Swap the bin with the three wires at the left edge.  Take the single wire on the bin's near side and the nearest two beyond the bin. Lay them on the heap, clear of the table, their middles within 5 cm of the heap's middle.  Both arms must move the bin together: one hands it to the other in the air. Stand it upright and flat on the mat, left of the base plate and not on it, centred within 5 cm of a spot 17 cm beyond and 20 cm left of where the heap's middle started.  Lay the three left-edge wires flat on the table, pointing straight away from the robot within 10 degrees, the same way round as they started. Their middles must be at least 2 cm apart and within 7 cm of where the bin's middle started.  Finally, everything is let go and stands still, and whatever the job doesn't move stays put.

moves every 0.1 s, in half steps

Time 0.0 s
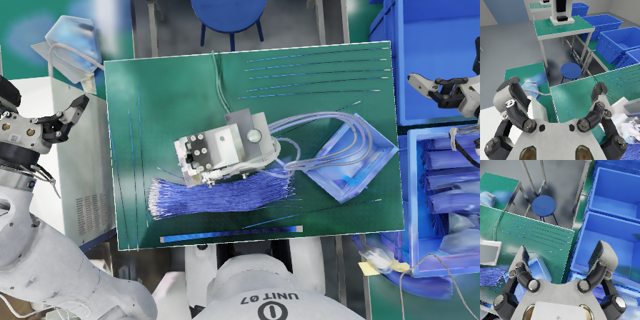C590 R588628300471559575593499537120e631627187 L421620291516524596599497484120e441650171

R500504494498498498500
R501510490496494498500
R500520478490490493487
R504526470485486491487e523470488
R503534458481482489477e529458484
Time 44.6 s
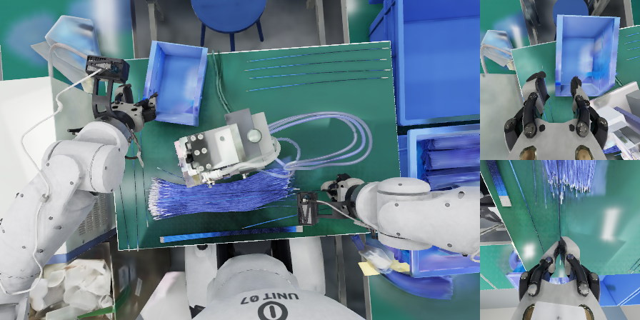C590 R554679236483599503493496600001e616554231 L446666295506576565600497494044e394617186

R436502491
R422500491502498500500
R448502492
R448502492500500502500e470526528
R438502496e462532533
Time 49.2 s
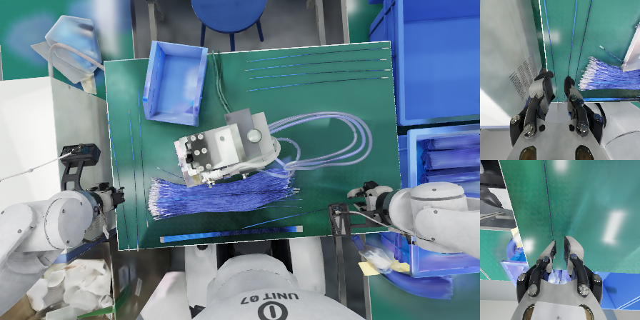C590 R574682229485599497484501599014e629555217 L425678235496599510599502516019e381584168

R513502487 L488516477490496501500
R509502487 L489518479492496501500e500508496
R509502487 L495518480492496499500
R507502490 L495516482494498500500
R505500492 L495514488494498500500
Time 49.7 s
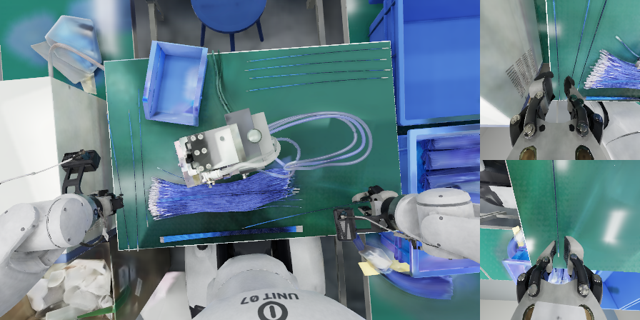C590 R576683227485599496484501599014e630554215 L423682230495600503598504517019e382584167

R500500494 L495510490
L498508496
L498510498
L498514496
L498516496498498500500
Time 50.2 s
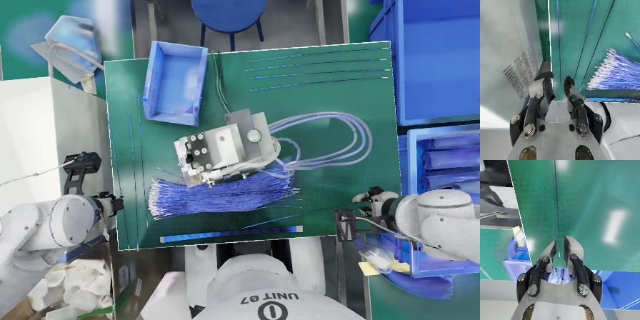C590 R576683226485599496484501599015e630554215 L423684228495600502598504518019e382586167

L500510496
hold
hold
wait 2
R502510498 L502512500
R502518496 L502520500
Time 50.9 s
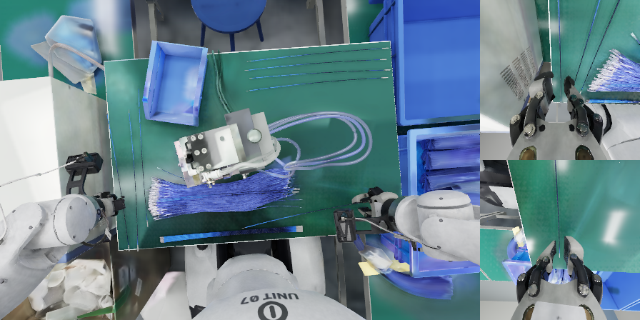C590 R576684226484599497484501599015e630555215 L423686228495600501598505518019e382589166

R502516496 L504516498
R502514498 L502512500
R504514500500502500500 L502514502
R504512498 L502514500
R502510500 L502510500
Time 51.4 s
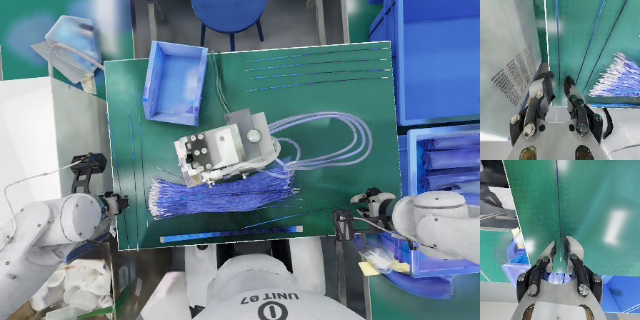C590 R577687225484599497484501599015e631558216 L423690228495600501598504519019e383593166

R500508500 L500506500
R502506500 L500506500
R502506500 L500506500
R502506502 L502506500
R502506502 L502506500
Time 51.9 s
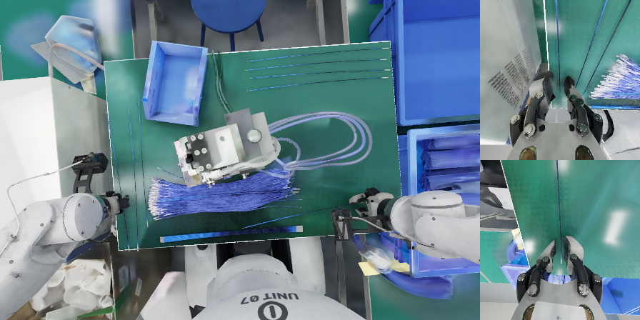C590 R576688225484599496485501599015e631559217 L423691228495600501598504519019e383594166

R502506500 L500504500
R502506500
R502506500
R502504502
R502504502
